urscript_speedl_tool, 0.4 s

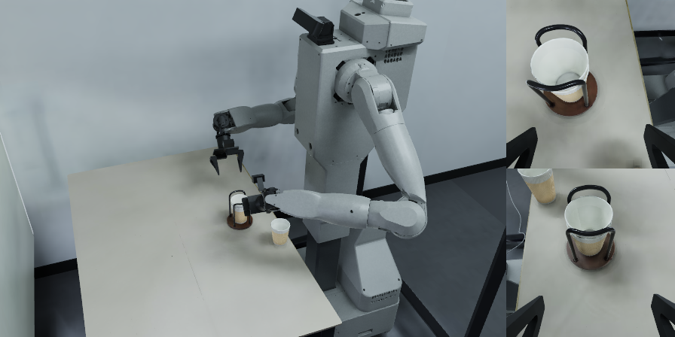R -96 1158 1676, 19 64 -74, -97 -1 -26, 89. L 14 1171 1469, -24 67 70, 95 2 30, 88. Camera 1317, 0 56 83, 100 0 0

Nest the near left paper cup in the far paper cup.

speedl(in_tool([0.000, 0.000, 0.000, 0.00, 0.00, 0.00]), a=5) # right
rq_move(0) # right
speedl(in_tool([-0.075, 0.079, -0.084, 0.00, -0.01, -0.01]), a=5) # left
rq_move(0) # left
